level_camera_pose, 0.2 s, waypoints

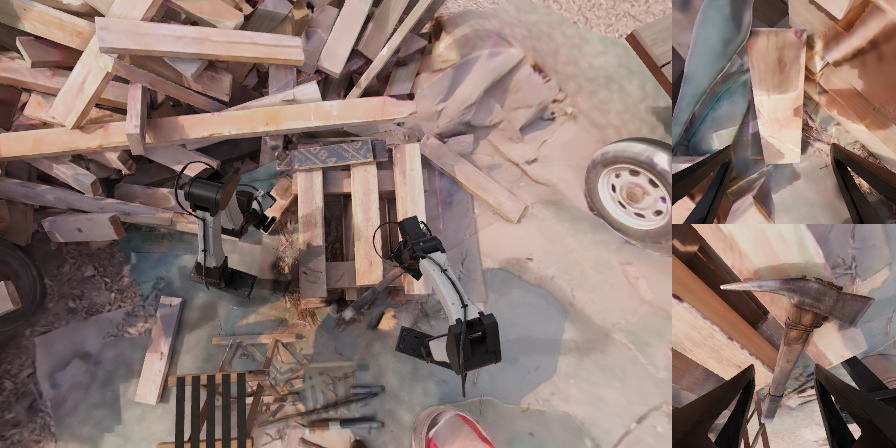R 217 1100 110, -3 100 -4, 79 0 -61, 64. L -269 1297 331, 28 85 44, 76 9 -64, 98. Camera 1168, 0 98 21, 100 0 0
R554775277497600496579500439064 L433824333528585544576509436098

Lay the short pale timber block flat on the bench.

R555776277499600499573500432064 L433828333526586543578508438098
